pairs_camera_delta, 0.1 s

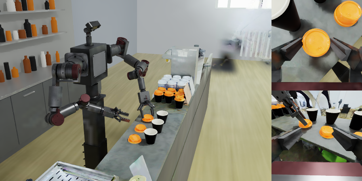R -46 202 1822, 94 29 20, 10 35 -93, 81. L 95 206 1921, 19 98 -9, -92 14 -38, 73. Camera 884, 0 -94 -34

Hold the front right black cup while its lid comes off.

R: position x=-4 y=+1 z=-1 rotation rx=-0.2 ry=-0.2 rz=+0.0 grip=+2 | L: position x=-1 y=+13 z=+6 rotation rx=-0.1 ry=+0.0 rz=+0.3 grip=-6
